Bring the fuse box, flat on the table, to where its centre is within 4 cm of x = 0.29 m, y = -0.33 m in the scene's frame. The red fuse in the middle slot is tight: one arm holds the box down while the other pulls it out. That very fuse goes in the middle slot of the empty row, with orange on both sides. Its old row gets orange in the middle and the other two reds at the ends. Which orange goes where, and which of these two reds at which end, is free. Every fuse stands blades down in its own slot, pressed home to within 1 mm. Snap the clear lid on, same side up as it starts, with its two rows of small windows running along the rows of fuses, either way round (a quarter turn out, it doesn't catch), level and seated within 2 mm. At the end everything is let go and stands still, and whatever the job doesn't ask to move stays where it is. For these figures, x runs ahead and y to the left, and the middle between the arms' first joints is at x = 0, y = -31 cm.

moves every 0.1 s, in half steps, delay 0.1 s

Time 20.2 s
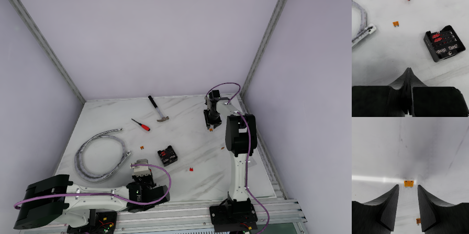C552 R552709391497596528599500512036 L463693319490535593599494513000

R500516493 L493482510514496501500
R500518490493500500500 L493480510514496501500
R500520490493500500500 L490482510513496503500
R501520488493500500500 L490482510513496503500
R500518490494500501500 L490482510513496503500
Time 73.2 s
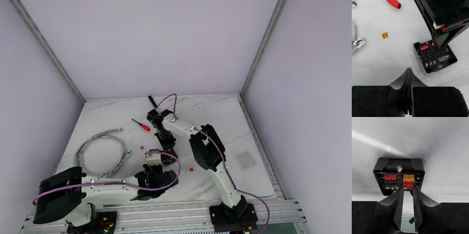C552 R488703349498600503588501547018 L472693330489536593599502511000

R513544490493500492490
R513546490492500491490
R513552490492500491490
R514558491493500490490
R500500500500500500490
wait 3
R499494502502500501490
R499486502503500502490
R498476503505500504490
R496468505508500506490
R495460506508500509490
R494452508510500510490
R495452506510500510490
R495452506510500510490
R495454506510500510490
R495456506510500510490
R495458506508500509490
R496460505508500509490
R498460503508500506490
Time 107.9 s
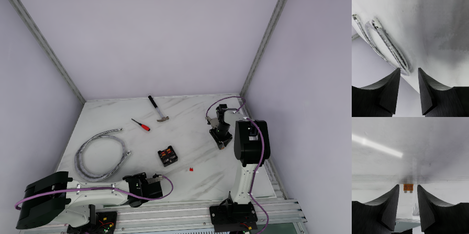C552 R563711359500600501590500543035 L440702310474573563513567427034

L500494497
L500492497
L500492497
L501494496
L501494496
L501494496
L501494496
L500494497
L500494497
L500494497
L500494497
L500494497
L500494497
L500494497
L500494497
L500496497
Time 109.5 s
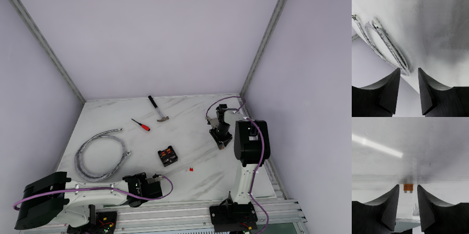C552 R563711359500600501590500543035 L440701309475574563514567427034

hold
hold
hold
hold
R500500500500500500465
R500500500500500500465
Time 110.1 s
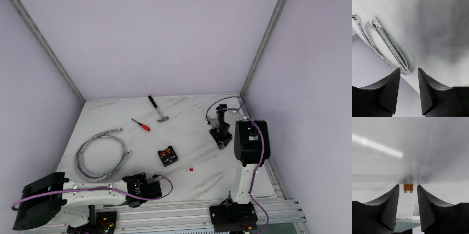C552 R563711359500600501590500543028 L440701309476574563514567427034

R500500500500500500478
R500500500500500500485
R500498500500500500485
R500498500500500500485
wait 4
R499488504503500500490
R500478507507500500490
R499468512510500500490
R499458514514500501490
R495450524531496509490
R490448533547494518490
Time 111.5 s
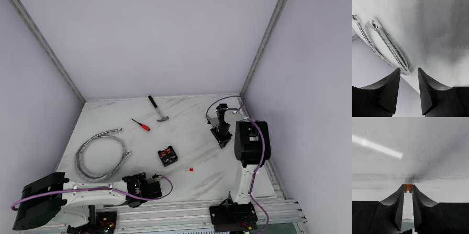C552 R563710359500600503590499544016 L440701309476574563514567427034

R484448541567488531490
R479448554584484542490
R479446570598482547490
R474438583608478550490
R471434584614476549490
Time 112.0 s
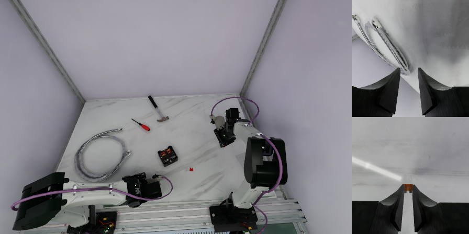C552 R561704358481592535588500547016 L440701309476574563514567427034

R473430578616474549490
R480434563613476544490
R486432555608476540490
R489462537584482532490
R493490520559488528490
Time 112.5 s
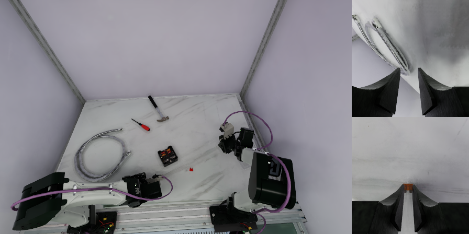C552 R559705361458555572585498552016 L440701309476574563514567427034

R492494517538490519490
R494480518529492512490
R496462525525494504490
R497466518519496502490
R496478512513496503490
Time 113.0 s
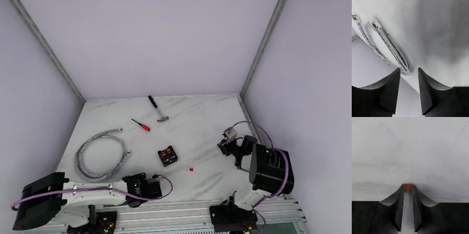C552 R559706362452539578584496554016 L440701309476574563514567427034

R497482508510496503490
R498482509509496504490
R498484506509496504490
R497484508509496504490
R497484508508498503490
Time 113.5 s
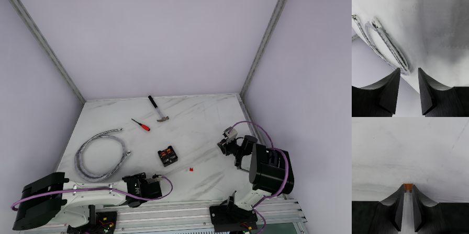C552 R559706362451538579584495554016 L440701309476574563514567427034

R498486506508498503490
R498486506508498503490
R500486507508498503490
R498486506508498503490
R498486506508498503490
R498486506508498503490
R498486506508498503490
R498488506508498503490
R498488506506498502490
R499492504
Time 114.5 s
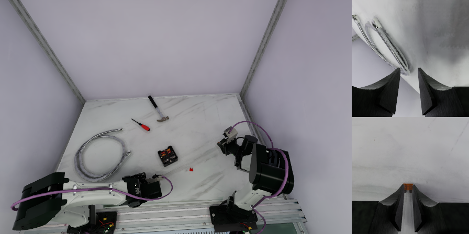C552 R559705363451536579584495555016 L440701309476574563514567427034

R500496503
R500496503
R500496503
R500496503
R500496503
R500502500500500503490
R500510500498500503490
R500514497
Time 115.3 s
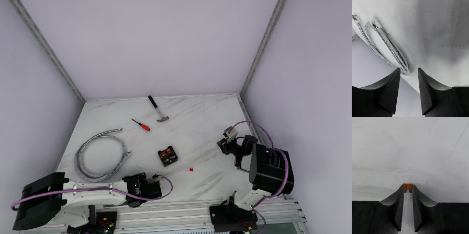C552 R558704363450535579583495555016 L440701309476574563514567427034

R501518496493500502490
R501516496
R499516494494500501490
R499518494493500502490
R499518494493500502490
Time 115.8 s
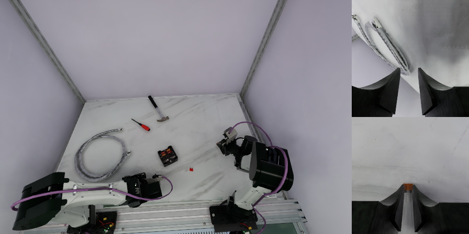C552 R558706362449536578583497555016 L440701309476574563514567427034

R499518494493500502490
R499518494493500502490
R499516494493500502490
R499516494494500501490
R499516494494500501490
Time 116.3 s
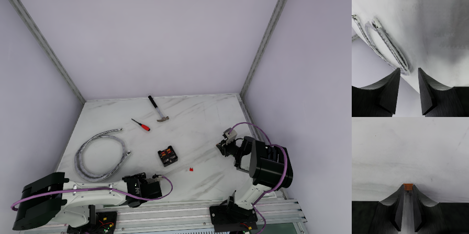C552 R558708362449537577583500555016 L440701309476574563514567427034

R498518493493500502490
R499520492493500502490
R500500500500500500490
hold
hold
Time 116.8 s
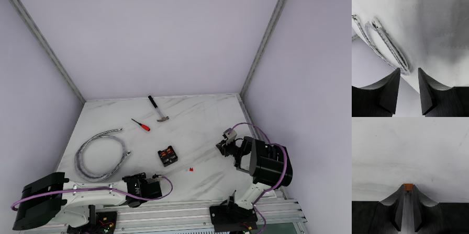C552 R558709362448537577583500556016 L440701309476574563514567427034

hold
R500500500500500500520
R500500500500500500520
R500500500500500500518
hold
hold
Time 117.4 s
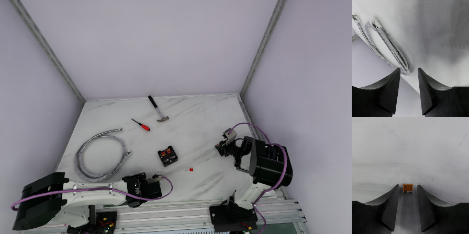C552 R558709362448537577583500556035 L440701309476574563514567427034

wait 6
R500488503504500498500
R502476507508500496500
R504464511511500496500
R506454512515500494500
R504464505497502490500
R502478497478504486500
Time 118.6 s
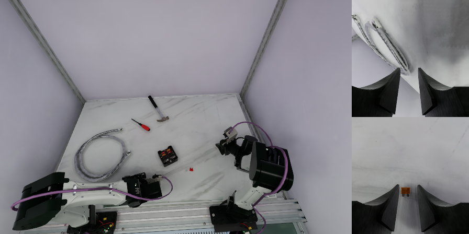C552 R558704363449534579583496556035 L440701309476574563514567427034

R506494489454506475500
R508504486440508464500
R510518470421510455500
R515530448406512448500
R517524445401512445500
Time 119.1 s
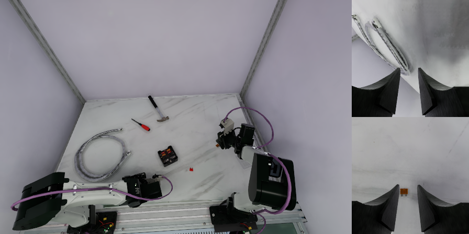C552 R557699365457557570584496555035 L440701309476574563514567427034

R520514447402510440500
R519518449402508440500
R520518445402506440500
R520516445405506440500
R521508446408506439500
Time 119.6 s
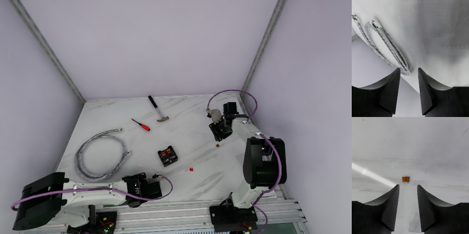C552 R556698366481592533584498554035 L440701309476574563514567427034

R517510458417506444500
R514510468426504448500
R511526483445502460500
R507536490460500470500
R509524484474498478500
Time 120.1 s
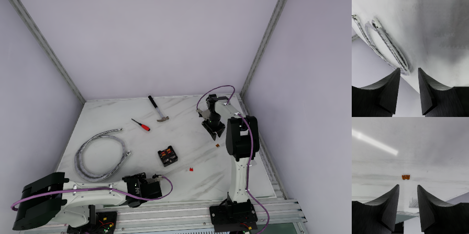C552 R555704369504600497584498554035 L440701309476574563514567427034

R511506483482498484500
R509490484488498486500
R509484489491498488500
R509488489491496488500
R508492486490496490500
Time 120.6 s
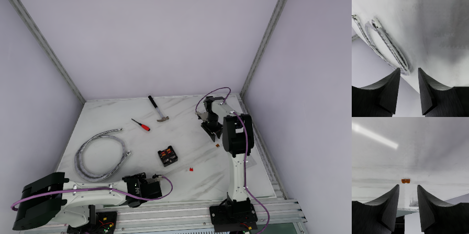C552 R555706368508599491585498553035 L440701309476574563514567427034

R508492486490496490500
R508492486490496490500
R508492486490496490500
R507492488490496490500
R507492488492496491500
R507494488492496491500
R508494486490496490500
R508494486490496490500
R508494486490496490500
R507494488490496490500
R507494488490496490500
R507496488492496491500
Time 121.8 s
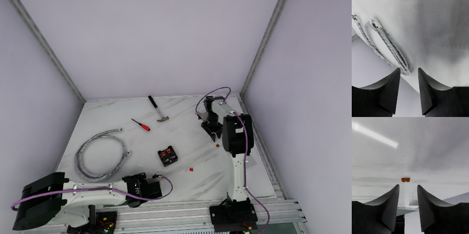C552 R555706368509599490584498553035 L440701309476574563514567427034

R505496486493496492500
R504496488493496492500
R504496488493496492500
R504496488493498492500
R504496488493498492500
R506496489493498492500
R506496489494498495500
R505506484490496493500
R505524476486496492500
R506532472483496492500
R505530474483496492500
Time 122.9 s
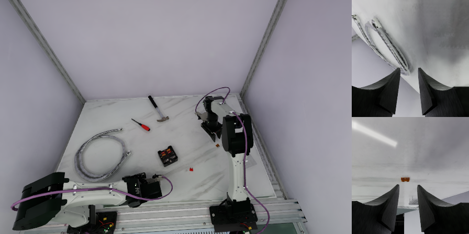C552 R555706368510599489584497554035 L440701309476574563514567427034

R505524476486496495500
R505514481489496494500
R506508482492496494500
R505508484492496494500
R506508482492496494500
R505508484492496494500
R505508484492496494500
R505506484492496494500
R505508484492496494500
R505508484492496494500
R505508484492496494500
R505506484492496494500
R505506484492496494500
R505506484492498494500
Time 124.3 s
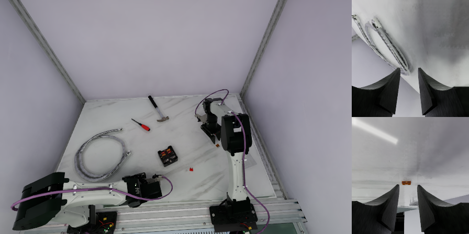C552 R555709367511598486584499554035 L440701309476574563514567427034

R505506484494498495500
R505506484494498495500
R504506485494498495500
R504504488494498495500
R504504491495498496500
R504504491495498496500
R504504491495498496500
R504504491495498496500
R504504491495498496500
R504504491495498496500
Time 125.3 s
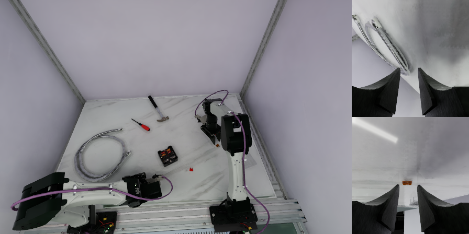C552 R556710366512598485584499554035 L440701309476574563514567427034

R502504491495498496500
R502502491
R500500493
R500498493
R500498493
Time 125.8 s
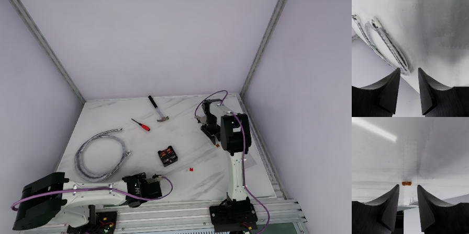C552 R556710365513598484584498555035 L440701309476574563514567427034

R500498493
R500498493
R500498493
R499498494
R501498496
R501496496
R500496497
R499502494496500499500
R500508493
R500508493
R500510493494500501500
R501510496
R501512496494500501500
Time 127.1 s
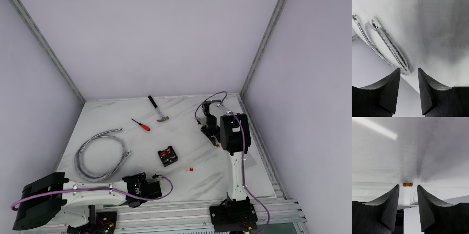C552 R556711364514597482584499555035 L440701309476574563514567427034

R501510496
R501510496496500499500
R501510496496500499500
R499514494493500500500
R500516493493500500500
R500500500500500500500
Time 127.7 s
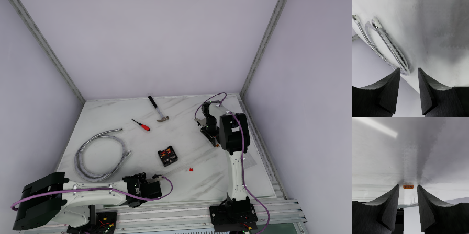C552 R556713363514597479583500555035 L440701309476574563514567427034

R500500500
hold
hold
R500500500500500500465
R500500500500500500465
R499500502502500501478
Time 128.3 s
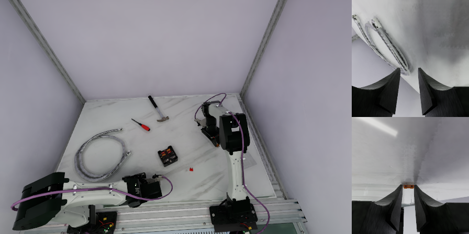C552 R556713363515597478583500555020 L440701309476574563514567427034

R498500503502500501483
R498500503502500501483
R498500503502500501483
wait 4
R498490506504500501490
R497478510509500502490
R497466513513500503490
R497456518518500503490
R481436518524502508490
R465418519530502513490
R442412523549504525490
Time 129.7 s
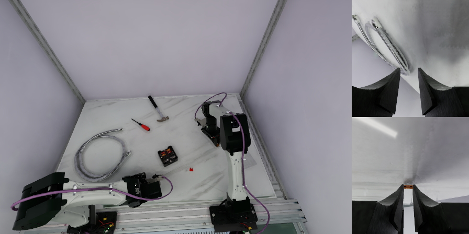C552 R556711363514597481583498555017 L440701309476574563514566427034

R424416527563508536490
R393416524579512548490
R370412534591516555490
R346408533599518561490
R332402535603518563490
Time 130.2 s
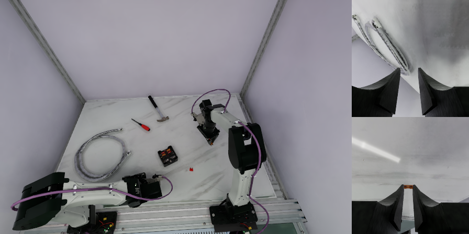C552 R542700359498599514585495552017 L440701309476574563514566427034

R325402535603518566490
R323400533603518569490
R328404527600516569490
R337402522600516569490
R359404520593516569490
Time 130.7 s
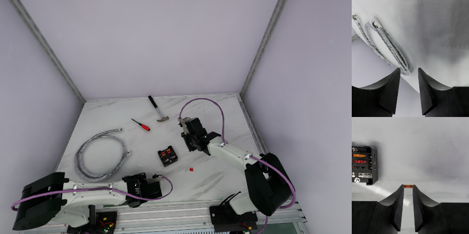C552 R513693352470576558587496549017 L440701309476574563514566427034

R375404518589516571490
R402404523582516568490
R419406524577516567490
R437458517552512547490
R452512504531508529490
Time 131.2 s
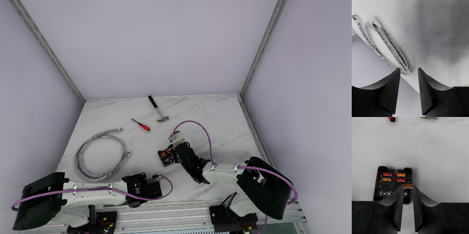C552 R493694346455540580587499550017 L440701309476574563514566427034

R470502507521508521490
R478474516519508522490
R482442524518508526490
R486444522516508522490
R487452520513506520490
